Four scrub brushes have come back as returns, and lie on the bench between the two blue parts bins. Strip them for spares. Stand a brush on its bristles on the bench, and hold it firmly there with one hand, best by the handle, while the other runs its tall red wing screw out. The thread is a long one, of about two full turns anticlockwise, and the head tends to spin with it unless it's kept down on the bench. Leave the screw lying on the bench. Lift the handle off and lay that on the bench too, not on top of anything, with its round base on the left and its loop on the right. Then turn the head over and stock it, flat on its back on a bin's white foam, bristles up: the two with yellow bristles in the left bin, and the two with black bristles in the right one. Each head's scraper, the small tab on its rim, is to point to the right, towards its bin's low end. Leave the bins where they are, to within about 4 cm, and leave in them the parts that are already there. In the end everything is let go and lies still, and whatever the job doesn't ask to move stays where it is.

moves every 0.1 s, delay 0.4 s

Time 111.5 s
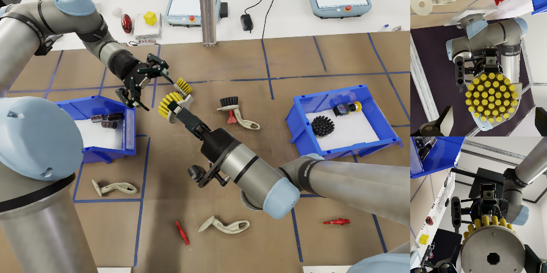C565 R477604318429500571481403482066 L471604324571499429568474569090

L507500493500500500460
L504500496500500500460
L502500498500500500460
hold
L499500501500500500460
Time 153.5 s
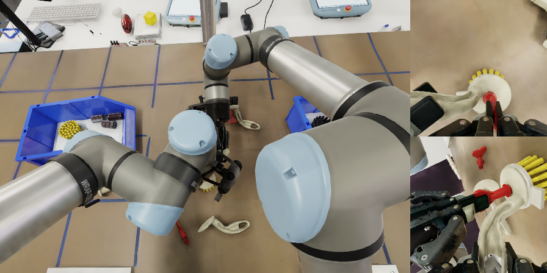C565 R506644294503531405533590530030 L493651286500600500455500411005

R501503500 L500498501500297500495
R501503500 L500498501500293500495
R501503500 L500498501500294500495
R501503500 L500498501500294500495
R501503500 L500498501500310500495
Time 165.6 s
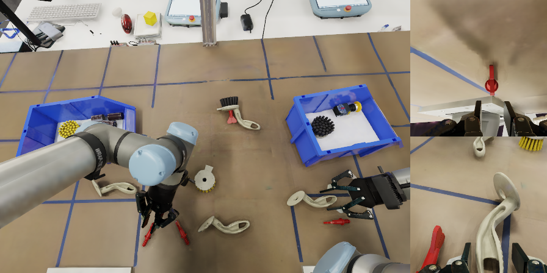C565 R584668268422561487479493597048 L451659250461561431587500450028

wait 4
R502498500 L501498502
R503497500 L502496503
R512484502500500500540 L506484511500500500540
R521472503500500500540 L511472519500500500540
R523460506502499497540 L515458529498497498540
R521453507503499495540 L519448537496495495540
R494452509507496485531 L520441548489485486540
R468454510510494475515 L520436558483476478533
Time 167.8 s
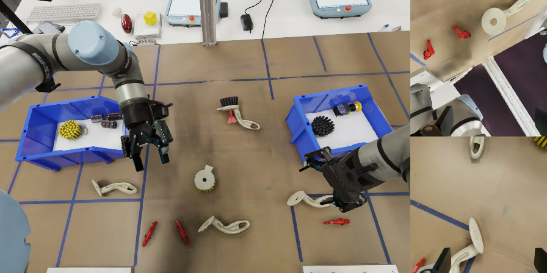C565 R561642275472596492458495590090 L464620285533531411583446512089

R388525514503461496500 L502487519497490493500
R389530513502460498500 L501494510499495496500
R394532512501461499500 L500498505499497498500
R399531512500463500500 L500499503
R420525509500470500500
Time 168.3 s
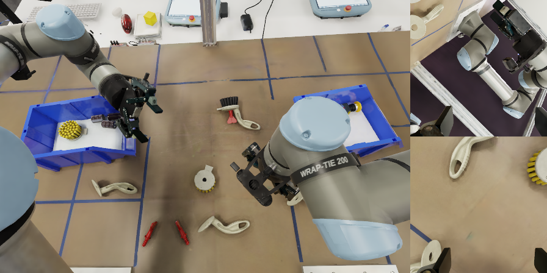C565 R530638281499600499433500574090 L467604303569502427553430548089

R440519506500478500500
R462512503500486500500
R479507502500492500500
R489504501500496500500
R495502500
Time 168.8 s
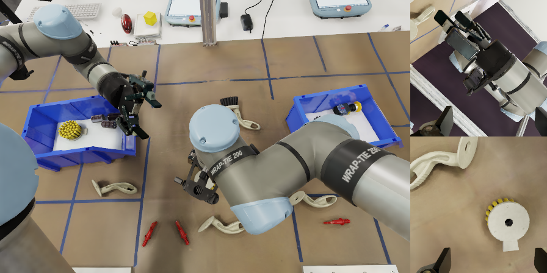C565 R499647285500600500410500543090 L468603305571500430550429551089

R497501500
hold
hold
hold
hold
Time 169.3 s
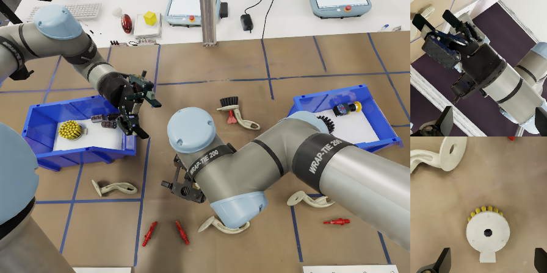C565 R492649286500600500406500535090 L467603305572500430549429551089

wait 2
R501505500 L500500499
R501509500 L500501499
R501525499500501500500
R502540499500502500500 L500502500
R502545499
R502546499
R502539499
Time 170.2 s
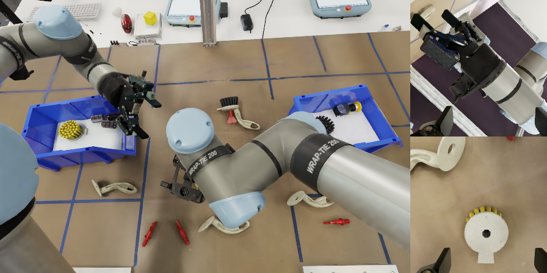C565 R492650286500600500406500534090 L467603305571500430549429551089

R502531499
R502521500
R501514500
R501508500500501500460
R501505500500501500460
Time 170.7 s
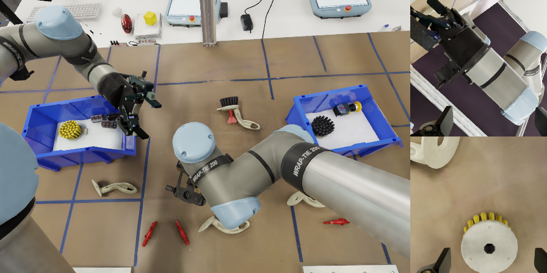C565 R492662286500600500407499535090 L467603305571500430549429551089

R501503500500501500460
R501501500
R501501500499501500460
R501500500499500500460
R501500500499500499460
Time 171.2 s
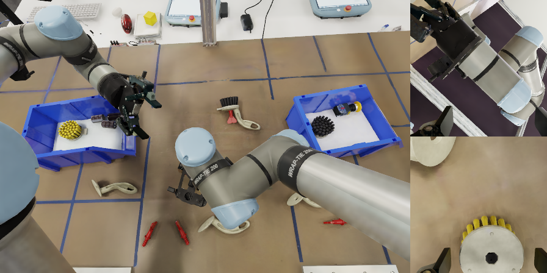C565 R492666286499600500407499536084 L467604305571500430549429551089

R501500500500500499460
R501501499
hold
hold
hold
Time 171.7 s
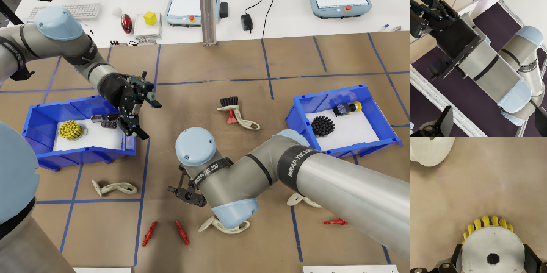C565 R492666286499600500407499536066 L467604305571500430549429551089

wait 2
R501500499
hold
R501486499
R500473499
R499458500502499503490
R496445503505498506490
R491438506516495516490
R487434509526491525490
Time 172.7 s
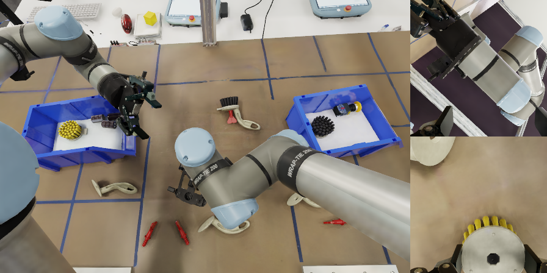C565 R492666286500600500407500537066 L467604305571500430549429551089

R482429512538488534490
R479424513546486540490
R478419514553485543490
R478415513557486543490
R478414512559487542490
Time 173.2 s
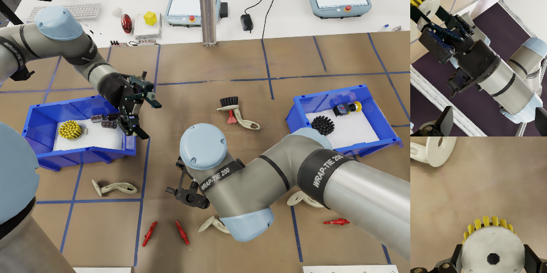C565 R490651287489599511406486532066 L467604305571500430549429551089

R484429508548491533490
R483426507551491535490
R484425506553493534490
R484425506554494535490
R487437504546496529490
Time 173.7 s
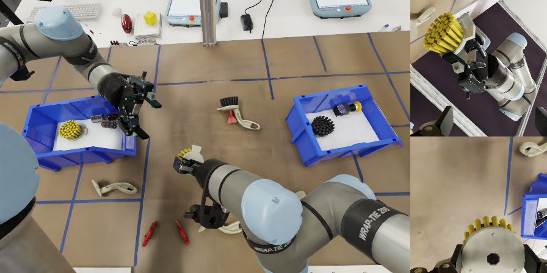C565 R484630292450570550419441502066 L467604305571500430549429551089

R490449502538497524490
R494465500527498517490
R497479499516499510490
R498489499509499505490
R499495499504500502490
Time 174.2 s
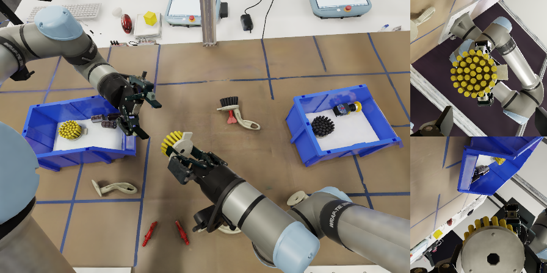C565 R479610296431521569442427464066 L467604305571500430549429551089

R499497499
hold
hold
hold
hold
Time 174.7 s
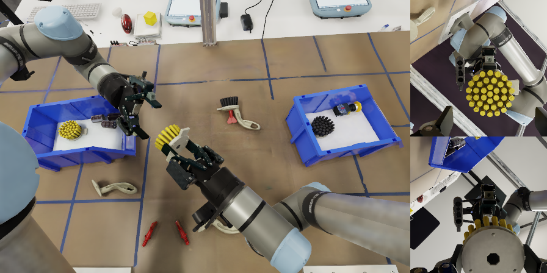C565 R478604296429501570450429450066 L467604305571500430549429551089

hold
L502500498
L503500496
L511500489
L518500482
L525500476
L529500471
L527501474
L523501477
